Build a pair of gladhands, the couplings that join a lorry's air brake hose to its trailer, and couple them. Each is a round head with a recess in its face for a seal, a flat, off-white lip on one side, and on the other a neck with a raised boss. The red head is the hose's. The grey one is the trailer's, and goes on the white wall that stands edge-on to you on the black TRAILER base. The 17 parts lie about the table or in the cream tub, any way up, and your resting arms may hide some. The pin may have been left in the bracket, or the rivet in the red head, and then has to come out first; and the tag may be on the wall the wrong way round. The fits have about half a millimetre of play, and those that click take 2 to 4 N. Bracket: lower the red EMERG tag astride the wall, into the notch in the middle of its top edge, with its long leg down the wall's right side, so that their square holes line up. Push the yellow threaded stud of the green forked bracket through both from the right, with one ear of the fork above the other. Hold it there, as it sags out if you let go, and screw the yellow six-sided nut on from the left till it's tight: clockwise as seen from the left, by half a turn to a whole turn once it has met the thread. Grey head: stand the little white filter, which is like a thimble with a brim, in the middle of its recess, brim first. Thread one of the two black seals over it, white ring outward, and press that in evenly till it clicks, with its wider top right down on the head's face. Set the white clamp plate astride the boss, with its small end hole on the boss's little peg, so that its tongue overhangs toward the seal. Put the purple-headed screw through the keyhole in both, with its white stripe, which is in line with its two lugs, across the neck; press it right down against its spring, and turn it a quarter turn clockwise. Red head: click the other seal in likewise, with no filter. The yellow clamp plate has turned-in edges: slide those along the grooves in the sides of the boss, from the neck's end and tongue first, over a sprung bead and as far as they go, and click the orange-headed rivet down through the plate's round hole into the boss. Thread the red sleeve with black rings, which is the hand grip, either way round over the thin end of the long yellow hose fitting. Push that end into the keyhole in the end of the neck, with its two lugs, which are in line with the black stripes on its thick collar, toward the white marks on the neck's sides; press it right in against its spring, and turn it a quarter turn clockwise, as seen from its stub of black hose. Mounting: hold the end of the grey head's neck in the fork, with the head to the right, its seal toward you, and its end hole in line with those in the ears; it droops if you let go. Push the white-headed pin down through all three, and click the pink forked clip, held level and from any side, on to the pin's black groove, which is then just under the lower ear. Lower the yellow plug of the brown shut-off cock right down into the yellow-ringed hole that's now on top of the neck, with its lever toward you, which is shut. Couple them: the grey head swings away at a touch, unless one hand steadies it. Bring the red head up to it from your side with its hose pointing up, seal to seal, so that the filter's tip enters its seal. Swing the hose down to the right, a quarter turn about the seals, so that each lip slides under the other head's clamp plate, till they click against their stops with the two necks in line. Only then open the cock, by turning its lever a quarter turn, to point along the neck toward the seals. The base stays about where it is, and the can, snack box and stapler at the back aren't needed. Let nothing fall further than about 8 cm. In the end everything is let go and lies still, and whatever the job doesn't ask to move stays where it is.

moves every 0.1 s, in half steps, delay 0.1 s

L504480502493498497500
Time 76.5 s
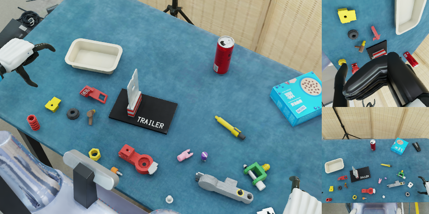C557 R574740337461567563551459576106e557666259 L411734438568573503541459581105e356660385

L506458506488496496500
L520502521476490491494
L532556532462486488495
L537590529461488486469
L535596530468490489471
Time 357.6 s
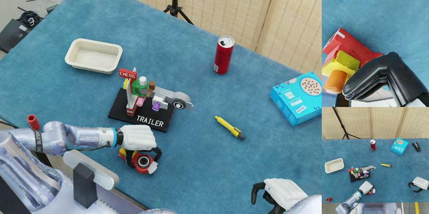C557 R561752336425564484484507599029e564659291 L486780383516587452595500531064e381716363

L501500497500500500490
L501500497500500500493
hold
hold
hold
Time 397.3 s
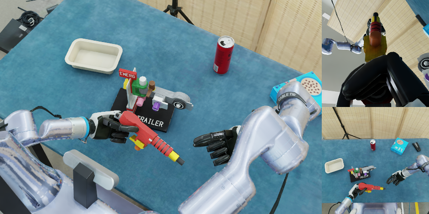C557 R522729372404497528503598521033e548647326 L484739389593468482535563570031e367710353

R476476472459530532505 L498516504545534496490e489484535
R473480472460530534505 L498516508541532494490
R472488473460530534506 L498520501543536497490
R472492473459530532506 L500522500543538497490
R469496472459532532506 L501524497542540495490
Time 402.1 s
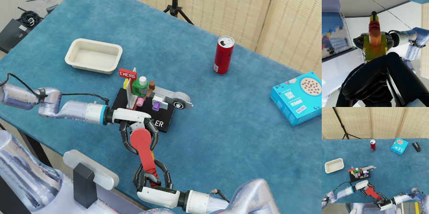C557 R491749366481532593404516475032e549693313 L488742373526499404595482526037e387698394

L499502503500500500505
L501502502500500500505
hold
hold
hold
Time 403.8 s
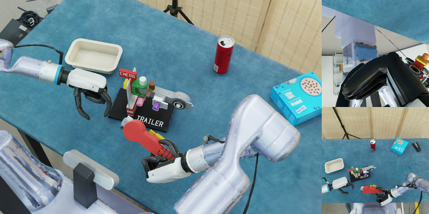C557 R497738374487545588451575454032e541638329 L451740402518553417598488514040e371669399

R520492532503478444490 L410488579541502513500
R522492531503478444490e407446520 L415494587539502514500e501454502
R519492531503478444490e401458519 L422498590539502514500e510466508
R520494532504476446490 L432504596539502514500
R518496533501476445490 L440510601541502513500
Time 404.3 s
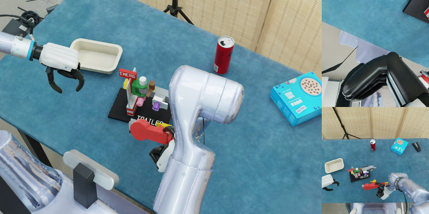C557 R502736381495550587501587450032e517624335 L429739424509581442600495509040e368658398

R522496536501478445490 L463514581530502510500
R519496535501476445490 L483516560518502506500
R521496534501476445490 L495510529508502502500
R520496537501478445490 L498504508
R523498537500478443490 Le509494506
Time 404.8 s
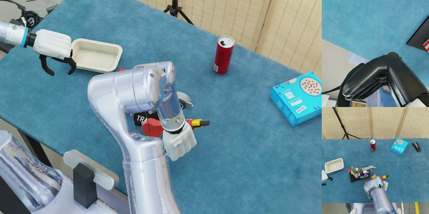C557 R508736390504549587550574456032e487627338 L422742439503591458600500507040e371661400

R522498540500478443490 Le511494507
R525498544500478443490
R526500550500478443490
R527498551501486467490
R524498551500494488490
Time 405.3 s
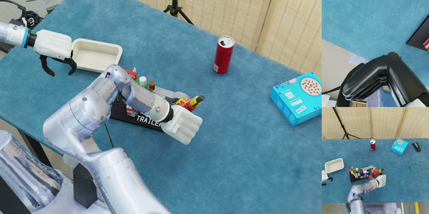C557 R513736401511545589585542468032e466644339 L422742439503591458600500507040e372661400

R522496531
R510500508
R504500500
hold
hold
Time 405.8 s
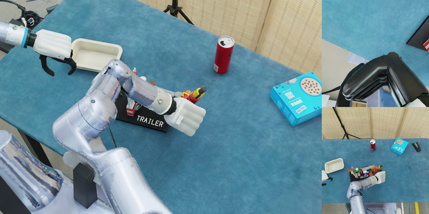C557 R516735406511545589587539469032e469649341 L422742439503591458600500507041e372660400

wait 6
R501502502
R503502505503502501490
R505502509
R505500511
R504502510
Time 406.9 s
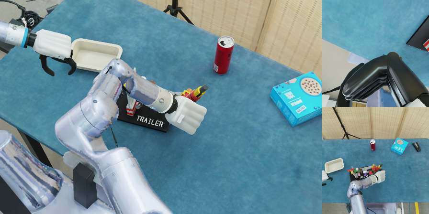C557 R517735408511544589586540469032e469649342 L422742439503591458600500507041e372660400

R504502507
R503502505
R503502505
R502502503
R502500503
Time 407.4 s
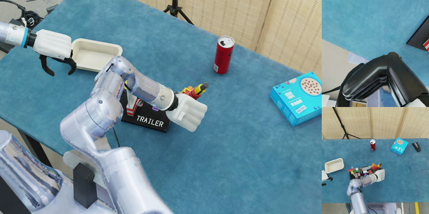C557 R517736410512543589586540469032e471651343 L422742439503591458600500507041e372660400

R504502500500500504490
R508504498504500510490
R510506494507500519490
R511508495510500527490
R512508497510502527490
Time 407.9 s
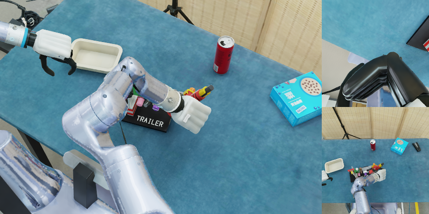C557 R520737409507542591583548471032e474646343 L422742439503591458600500507041e372660400

R511508498510502524490
R505506497507500519490
R505506497507500519490
R506508499508500521490
R508508498507502519490
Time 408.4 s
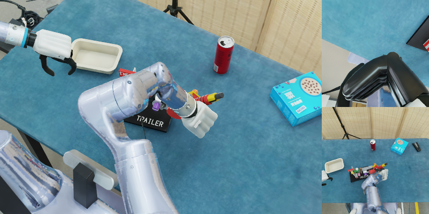C557 R522739408499536593572565476032e483638344 L422742439503591458600500507041e372660400

R503504501505502511490
hold
hold
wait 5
R504504500502500508490
R507506500505498516490
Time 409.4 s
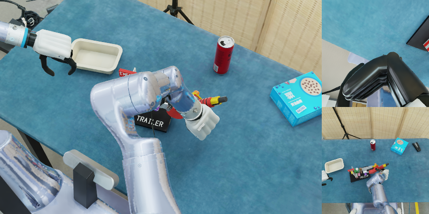C557 R523740408497534594567571477032e490636344 L422742439503591458600500507041e372660400

R513508502506500517490
R511508503506500517490
R513514499509500525490
R515518498514500534490
R515520498513502537490
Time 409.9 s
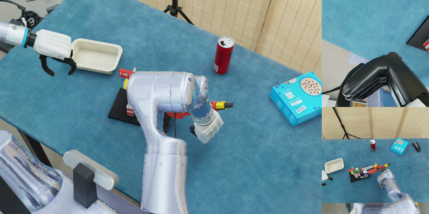C557 R525743408488527596553583483032e507635344 L422742439503591458600500507041e372660400

R514522496513502537490
R512524497513502537490
R511524498511502538490
R508524498510502536490
R505524497509502534490
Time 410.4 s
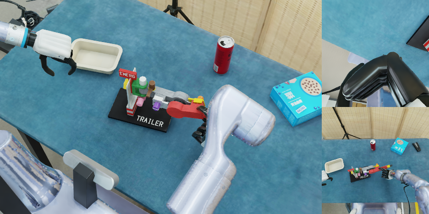C557 R528748408481510598524597494032e537644335 L422742439503591458600500507041e372660400

R503516498505502520490
R501512497504504518490
R498512501507500519490
R499514498504502518490
R497514499504502518490
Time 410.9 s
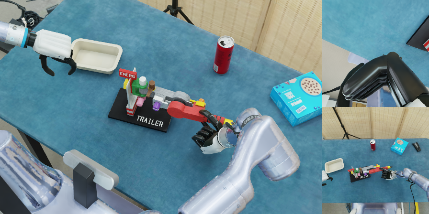C557 R529752407481500598505600500032e549658327 L422742439503591458600500507041e372660400

R497514499507500519490
R497512499503500517490
R496510500502500515490
R496504500502500508490
R494502499
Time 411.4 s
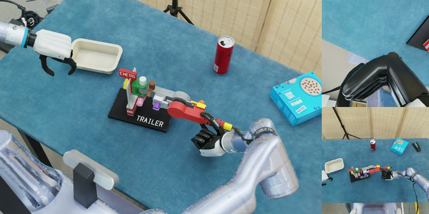C557 R529755408480494598493600505032e552668324 L422742439503591458600500507041e372660400

R496500500
R496500500
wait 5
L508476498497500499500
L518450496
L555444490493500500500
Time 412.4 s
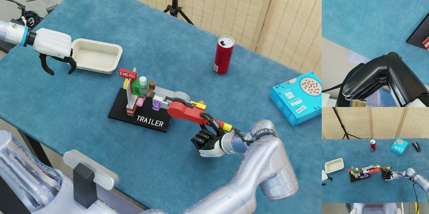C557 R529755407481494598492600505032e552669323 L423739439503590457600500507041e373658401

L587452481487500498500
L606466477489500497500
L607478476490500499500
L609486475490500499495
L610490477492502498495
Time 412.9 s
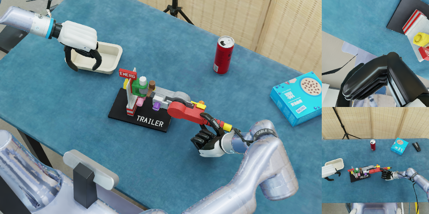C557 R529755407481494598492600505032e552669323 L446730434504585448600500508041e379648403

L610494477490502499494
L613498473490500499495
L610504472490500499494
L610508472490500499500
L606522474490502499500
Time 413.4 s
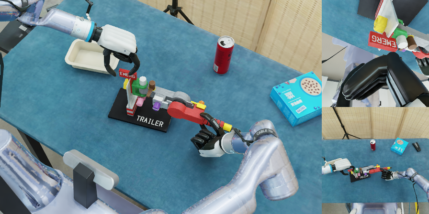C557 R529755407481494598492600505032e552669323 L474729428505580441600500508034e392649408

L600536476487500498500e583540517
L562550486493500500500
L528554492
L506534499
L502512496
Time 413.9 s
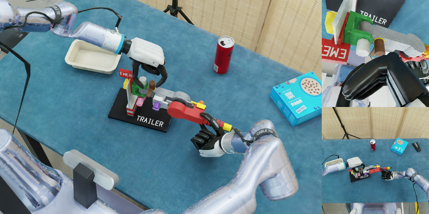C557 R529755408481494598491600505032e552669323 L491738424505577436600500507034e406657411

L500502500
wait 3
L502512499
L502524499
L500526500
L498524501
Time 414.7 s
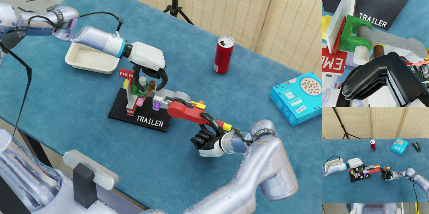C557 R529755408481494598491600505032e552669323 L491742424505577436600500508034e407660411

L498516501
L500512500
L503506498
L508502498
L514502496500492500500
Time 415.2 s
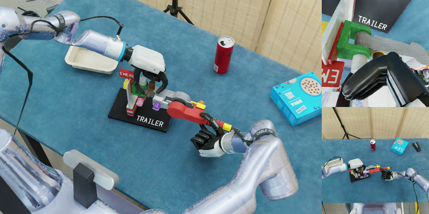C557 R529755408481494598491600505032e552669323 L492745424505577436600500508033e407663411

L517500494500484500500
L516500495498480501500
L516498499498478501500
L514500501500478500500
L515498502499478498500
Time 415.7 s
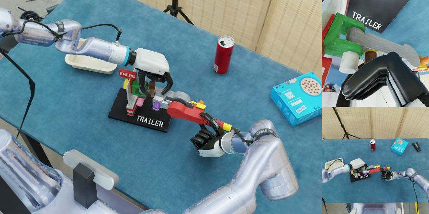C557 R529755408481494598491600505032e552669323 L496745423514577438598500522033e403664411

L517500504497478499500
L517500504497480499500
L515500505497480499500
L513500506497478499500
L513500506497480499500
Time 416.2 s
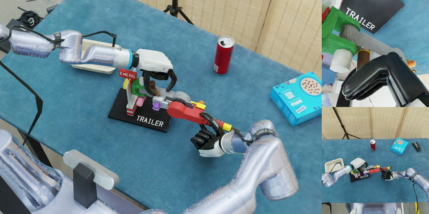C557 R529755408481494598491600505032e552669323 L500745425525577441592500540033e396673409

L511500507500482500500
L509498506500486500500
L507498507500486500500
L506500510500484500500
L507500507499488498500
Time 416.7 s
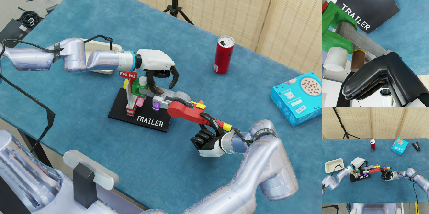C557 R529755408481494598491600505032e552669323 L502745427534577446585500553033e394686404

L503500505
hold
hold
hold
L500500504
L502500508
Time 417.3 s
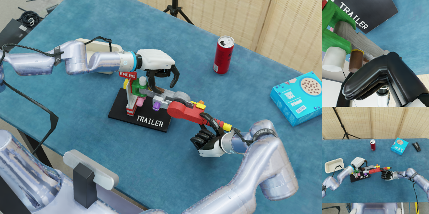C557 R529755408481494598491600505032e552669323 L502745427536576447583500556033e394690402

L503500505
hold
hold
hold
R502500499500500500514
R502500499500500500506
